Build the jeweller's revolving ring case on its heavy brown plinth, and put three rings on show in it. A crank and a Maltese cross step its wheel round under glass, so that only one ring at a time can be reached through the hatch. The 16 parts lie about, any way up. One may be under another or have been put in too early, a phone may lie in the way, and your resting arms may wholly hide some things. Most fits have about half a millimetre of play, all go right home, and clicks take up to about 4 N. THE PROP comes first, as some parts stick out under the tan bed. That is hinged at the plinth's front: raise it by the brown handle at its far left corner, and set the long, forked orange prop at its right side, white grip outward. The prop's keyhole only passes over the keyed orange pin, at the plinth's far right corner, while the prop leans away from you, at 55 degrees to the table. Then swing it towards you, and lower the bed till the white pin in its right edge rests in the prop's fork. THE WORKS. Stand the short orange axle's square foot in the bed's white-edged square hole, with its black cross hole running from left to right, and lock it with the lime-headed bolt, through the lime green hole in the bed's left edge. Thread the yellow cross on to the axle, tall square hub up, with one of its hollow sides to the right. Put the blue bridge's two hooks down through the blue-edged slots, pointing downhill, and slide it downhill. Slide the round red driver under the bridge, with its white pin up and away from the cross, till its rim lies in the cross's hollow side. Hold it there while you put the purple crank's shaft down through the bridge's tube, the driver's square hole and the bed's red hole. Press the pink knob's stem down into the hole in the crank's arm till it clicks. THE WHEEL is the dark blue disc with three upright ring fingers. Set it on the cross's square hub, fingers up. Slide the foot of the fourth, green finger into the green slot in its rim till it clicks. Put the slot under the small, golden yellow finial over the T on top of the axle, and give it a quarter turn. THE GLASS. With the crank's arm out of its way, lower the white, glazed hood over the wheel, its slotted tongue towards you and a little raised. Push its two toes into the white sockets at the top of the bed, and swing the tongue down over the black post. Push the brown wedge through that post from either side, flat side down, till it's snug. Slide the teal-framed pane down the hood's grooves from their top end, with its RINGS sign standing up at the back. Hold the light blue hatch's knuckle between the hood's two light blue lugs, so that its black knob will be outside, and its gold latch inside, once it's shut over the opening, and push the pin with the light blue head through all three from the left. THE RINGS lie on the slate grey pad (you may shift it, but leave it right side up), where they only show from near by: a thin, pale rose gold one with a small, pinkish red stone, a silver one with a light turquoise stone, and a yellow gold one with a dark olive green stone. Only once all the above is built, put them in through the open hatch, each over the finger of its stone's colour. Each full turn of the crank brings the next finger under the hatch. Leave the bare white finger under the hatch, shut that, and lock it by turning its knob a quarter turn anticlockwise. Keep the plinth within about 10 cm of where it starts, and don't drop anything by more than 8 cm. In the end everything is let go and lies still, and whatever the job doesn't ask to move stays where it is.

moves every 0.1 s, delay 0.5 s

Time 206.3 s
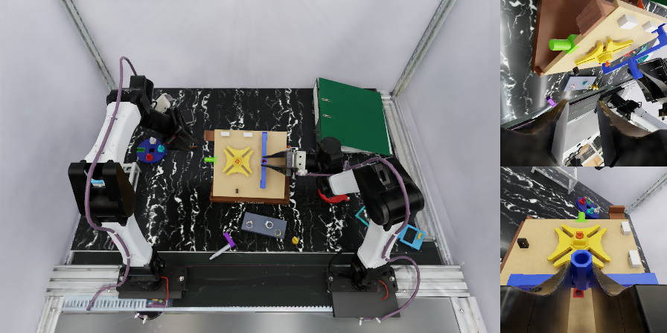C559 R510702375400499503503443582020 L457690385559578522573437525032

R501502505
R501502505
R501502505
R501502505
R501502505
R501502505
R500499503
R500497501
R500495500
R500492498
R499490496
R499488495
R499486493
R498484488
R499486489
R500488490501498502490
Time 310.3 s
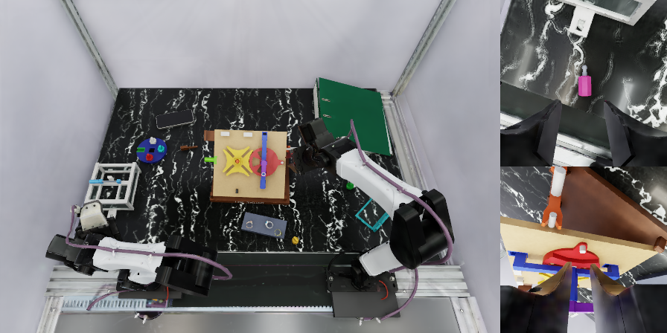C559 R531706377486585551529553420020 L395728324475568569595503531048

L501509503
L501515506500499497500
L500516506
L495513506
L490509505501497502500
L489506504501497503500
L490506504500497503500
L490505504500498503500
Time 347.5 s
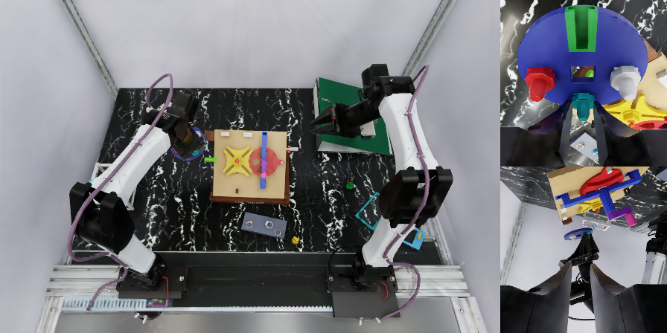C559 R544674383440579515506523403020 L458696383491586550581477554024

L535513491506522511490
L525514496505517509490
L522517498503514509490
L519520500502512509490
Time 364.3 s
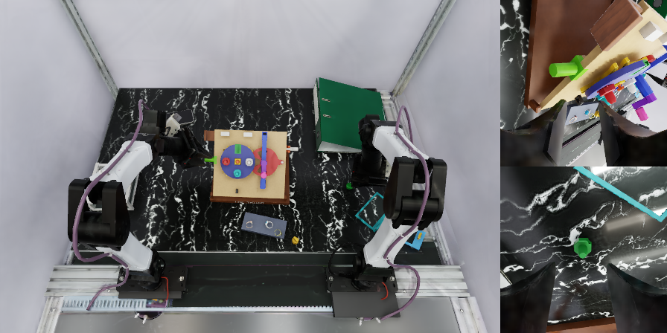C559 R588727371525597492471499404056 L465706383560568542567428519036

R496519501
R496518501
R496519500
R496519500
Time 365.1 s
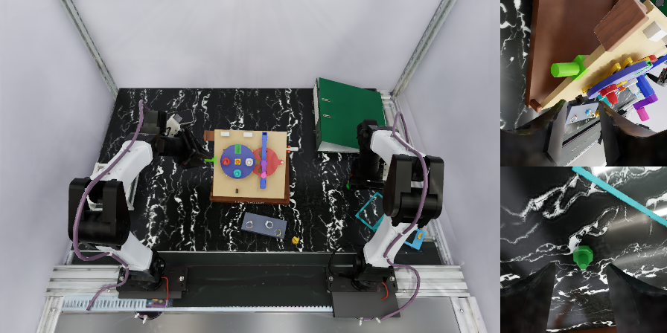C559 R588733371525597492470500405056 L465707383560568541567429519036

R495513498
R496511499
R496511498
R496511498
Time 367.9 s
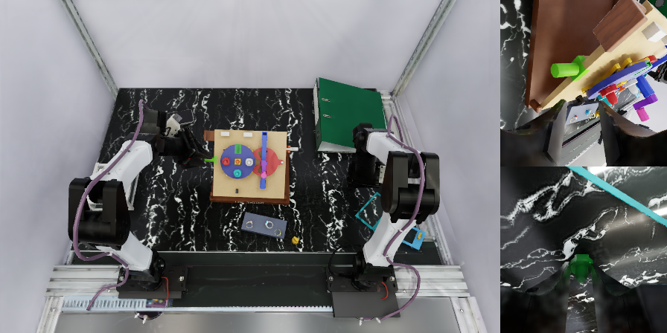C559 R586735371525596491470499405023 L465707383560568542568429519036

R501493502
R501494503
R500495502
R500497502
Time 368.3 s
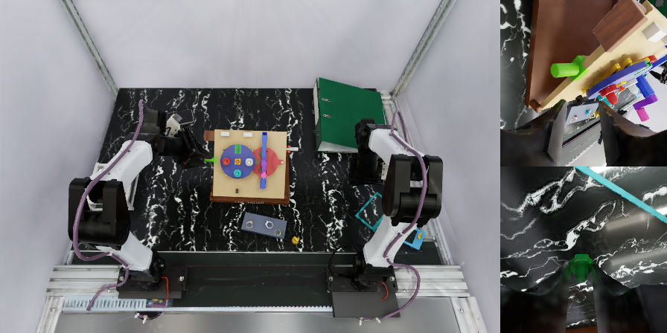C559 R586732371525596491470499405023 L465707383560568542568429519036

hold
hold
hold
hold
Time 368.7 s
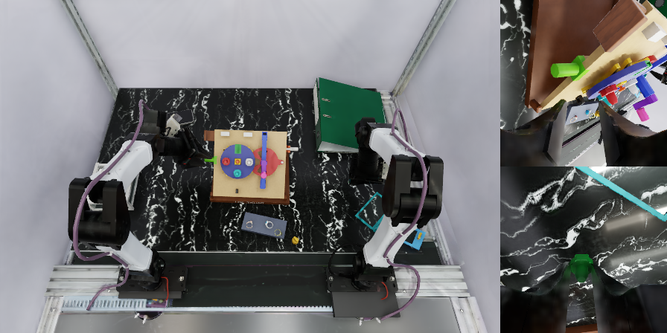C559 R586730371525597491470499405023 L465707383560568542568429519036

R494485514502494499490
R489469528505488498490
R483455539507482497490
R478454540506478495490
R477463530502476493490
R477471525499475492490
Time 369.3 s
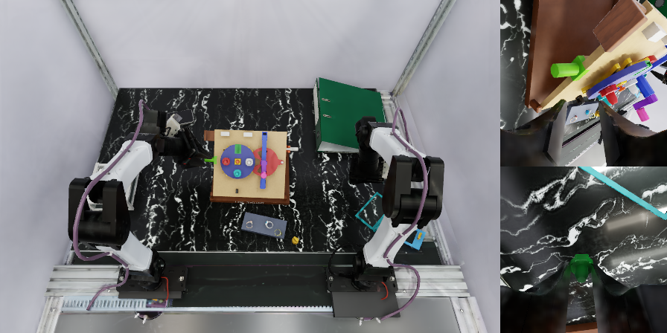C559 R586729372525597492470500405023 L465707383560568542568429519036

R475478520498475491490
R475479520499475490490
R473481519500475490490
R472482519501475489490
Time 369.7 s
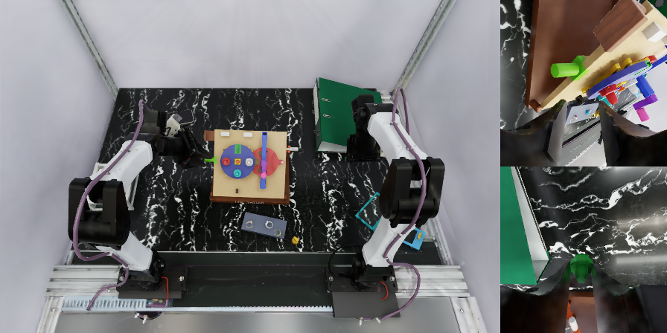C559 R580713385526596510485514402023 L465707383560568542568429519036

R471486519501475489490
R470489518501475488490
R468491517502475488490
R467493517502475487490
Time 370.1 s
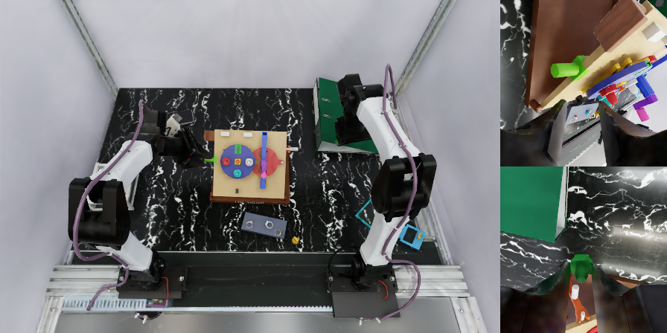C559 R570701393528594521510519402023 L465707383560568542568429519036

R465494517503475487490
R464495517504475487490
R463498516504475487490
R462499515505476487490
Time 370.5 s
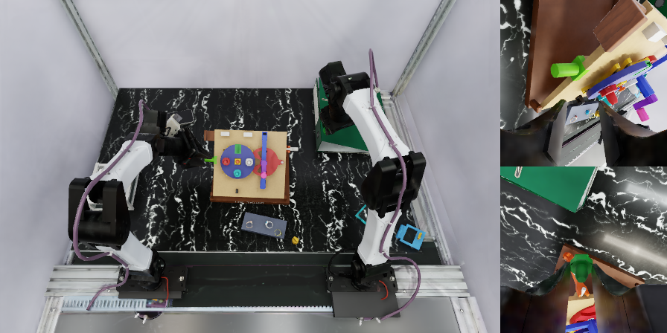C559 R559692398527591532535522409023 L465707383560568542568429519036

R459500516506476487490
R457501517507476487490
R469503517506483490490
R468503518507484490490
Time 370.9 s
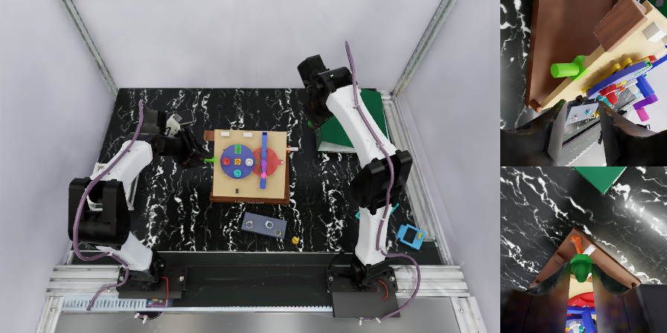C559 R547687401525587543559522422023 L465707383560568542568429519036

R465503517508483490490
R472503518508487492490
R465505516509485491490
R459505514509483491490
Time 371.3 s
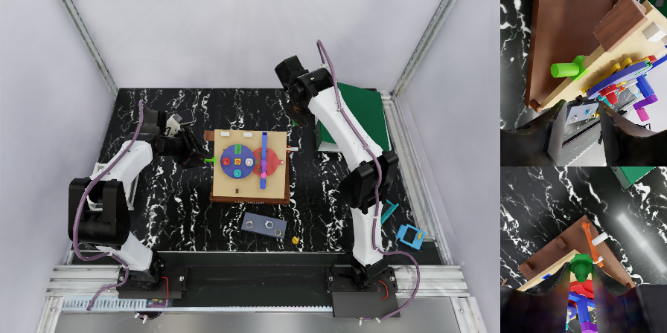C559 R534685400521583552578517440023 L465707383560568542568429519036

R465504515509486492490
R460506514510485492490
R458507512510484492490
R462507513510487493490
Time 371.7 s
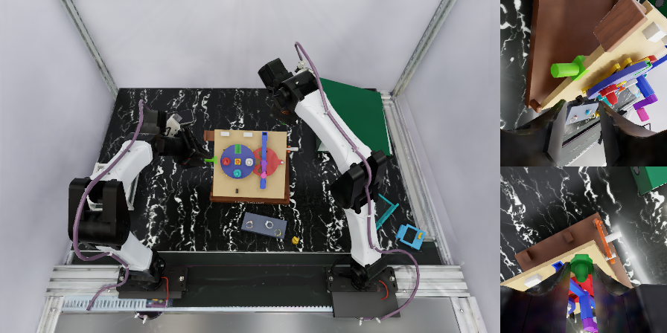C559 R526685401518580558588513454023 L465707383560568542568429519036

R460511512510486493490
R456513509510485492490
R459512509510487493490
R459518506509487492490
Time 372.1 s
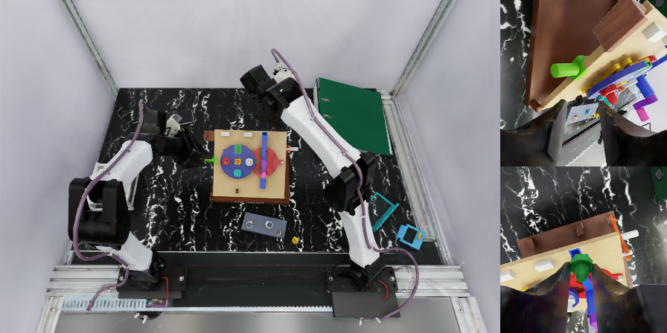C559 R515685400513576564595509469023 L465707383560568542568429519036

R463522505508489493490
R466524505508490493490
R476520508507493495490
R480519509507495497490
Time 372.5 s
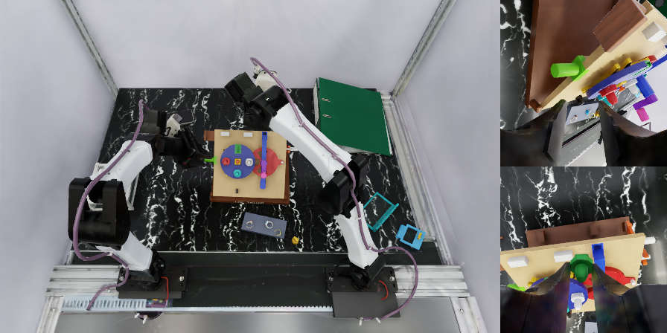C559 R505685398507571570599505485023 L465707383560568542568429519036

R484519508507497498490
R485519506506497498490
R487512507506499500490
R489504507507500502490
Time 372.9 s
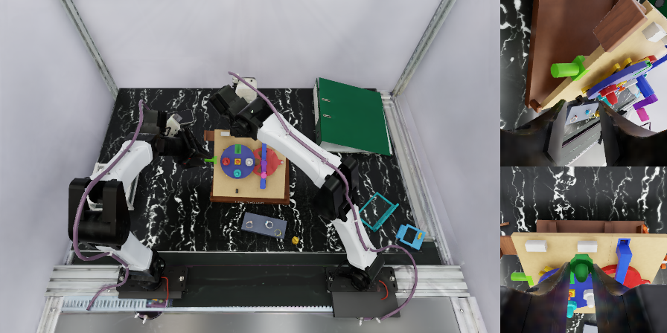C559 R495688395502568573600498498023 L465707383560568542568429519036

R490502506507500503490
R493505504506500502490
R494501503506501503490
R494494502507501504490
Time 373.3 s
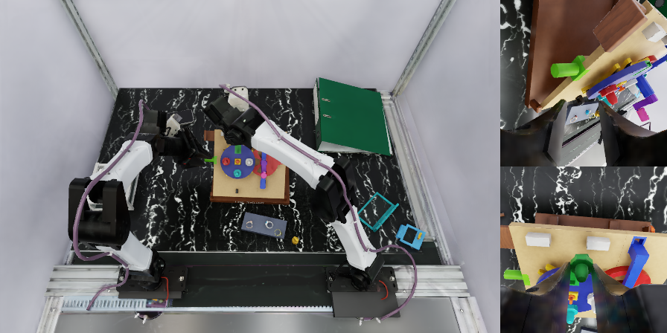C559 R493695394502568574600493503023 L465707383560568542568429519036

R493492501507501504490
R494492501506500504490
R494493502505500504490
R494494502505500504490
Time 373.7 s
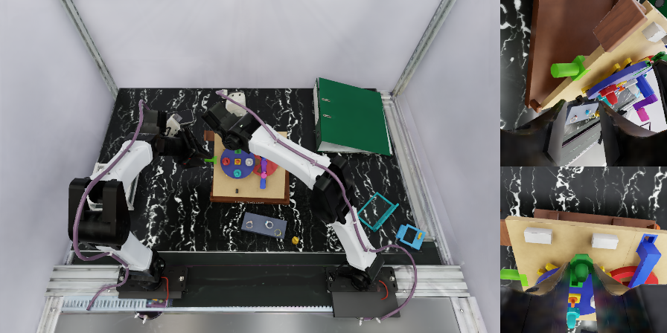C559 R492699393503568574600492504023 L465707383560568542568429519036

R494494502504500504490
R494494503504500504490
R494494503504500503490
R494494502504500503490
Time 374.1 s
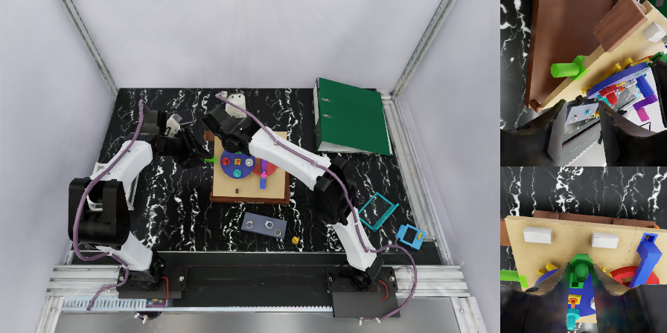C559 R492699393503566575600492503023 L465707383560568542568429519036

R495494503503501503490
R498494503503501502490
R500496504
R501496504
